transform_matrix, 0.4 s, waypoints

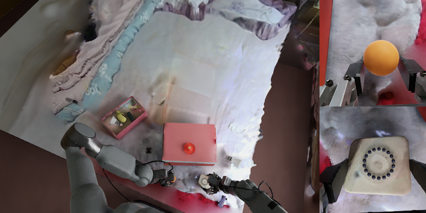R 331 -176 28, 4 50 -87, 100 -8 -1, 80. L 272 11 34, 22 -45 -87, -90 -43 0, 41. Camera 120 29 1289, 41 17 -90, 38 -93 0
right matrix: 0.075 0.997 0.036 0.331 0.864 -0.083 0.497 -0.176 0.498 -0.006 -0.867 0.028; gripper: 0.080
left matrix: 0.373 -0.902 0.215 0.272 -0.782 -0.431 -0.451 0.011 0.500 0.000 -0.866 0.034; gripper: 0.041

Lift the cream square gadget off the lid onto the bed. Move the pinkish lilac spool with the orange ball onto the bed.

right matrix: 0.071 0.997 0.042 0.337 0.864 -0.083 0.496 -0.176 0.498 0.001 -0.867 0.016; gripper: 0.064
left matrix: 0.370 -0.904 0.215 0.274 -0.784 -0.428 -0.449 0.010 0.498 -0.002 -0.867 0.020; gripper: 0.030
